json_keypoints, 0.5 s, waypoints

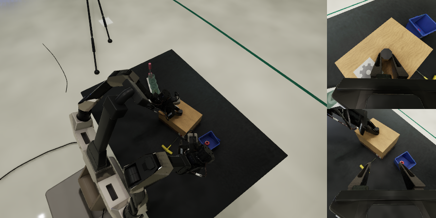R 350 -248 189, 49 68 -55, 81 -58 1, 80. L 456 -40 106, 70 -42 -58, -52 -86 0, 26. Camera 47 -473 1038, 30 46 -84, 83 -56 -1
{"right": {"points": [290.7, -329.7, 254.8, 309.1, -219.5, 188.5, 390.2, -277.3, 189.6]}, "left": {"points": [372.5, 10.5, 175.2, 444.6, -59.8, 106.1, 468.4, -20.5, 106.2]}}

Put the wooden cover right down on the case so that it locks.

{"right": {"points": [290.8, -329.7, 254.9, 309.2, -219.4, 188.7, 390.2, -277.3, 189.7]}, "left": {"points": [379.6, 13.3, 188.2, 450.1, -68.3, 124.9, 484.9, -7.6, 124.2]}}
